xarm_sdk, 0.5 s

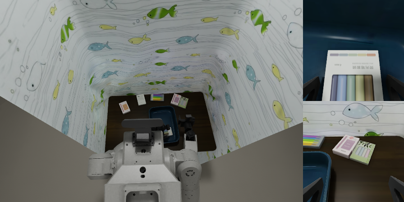R 423 -341 157, 93 0 -36, 1 -100 1, 89. L 332 -188 23, 12 -71 -70, -99 -16 0, 89. Camera -90 -28 1421, 47 -2 -88, -3 -100 1
right.set_servo_cartesian([423.5, -341.1, 157.4, 178.9, -69.0, 1.3])
right.set_gripper_position(840)
left.set_servo_cartesian([332.0, -188.2, 23.4, 179.9, -45.7, -80.4])
left.set_gripper_position(841)

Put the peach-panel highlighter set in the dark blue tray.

right.set_servo_cartesian([423.5, -341.1, 157.6, 178.9, -69.0, 1.4])
left.set_servo_cartesian([335.2, -159.1, 78.6, 180.4, -54.7, -79.2])
left.set_gripper_position(850)
